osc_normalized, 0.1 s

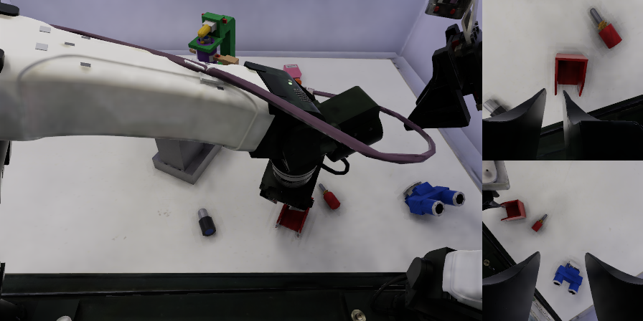R 244 -315 215, 42 56 -71, 79 -61 -2, 63. L 178 -121 72, 45 -20 -87, -42 -91 -1, 23. Camera -85 -25 483, 64 -4 -76, -3 -100 3

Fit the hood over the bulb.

[0.000, 0.000, 0.000, 0.000, 0.000, 0.000, -0.40, 0.006, -0.004, -0.015, 0.002, 0.009, 0.000, 0.49]
